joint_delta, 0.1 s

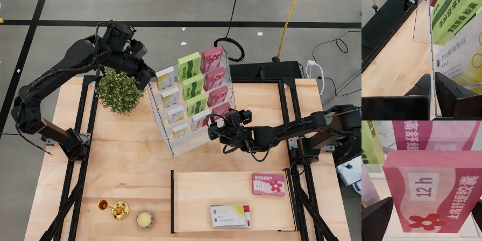R joints 1 89 37 9 55 39, 140 -125 126, 82 41 -40, 45 -89 0, 76. L joints 41 84 92 -55 19 -1, 195 126 323, 15 -71 -69, -86 -44 27, 3. Camera -291 17 1058, 39 2 -92, 2 -100 -1

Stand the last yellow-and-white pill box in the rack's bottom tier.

R509492501483508511501 L500500500500500500497
